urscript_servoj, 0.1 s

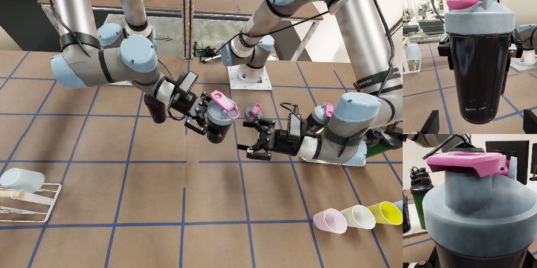R joints 106 -71 94 0 43 -198, 519 115 261, 41 88 -26, 91 -42 0, 77. L joints -74 -120 -84 -130 39 159, 543 178 228, -32 -91 -26, -94 33 0, 88. Camera 819 15 709, -50 7 -86, 2 100 6
servoj([1.8538, -1.2358, 1.6386, 0.0018, 0.7511, -3.4538]) # right
rq_move(32) # right
servoj([-1.2830, -2.0930, -1.4636, -2.2660, 0.6887, 2.7759]) # left
rq_move(0) # left

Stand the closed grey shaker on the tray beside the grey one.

rq_move(151) # right
servoj([-1.3497, -2.0570, -1.5586, -2.1529, 0.6329, 2.7180]) # left
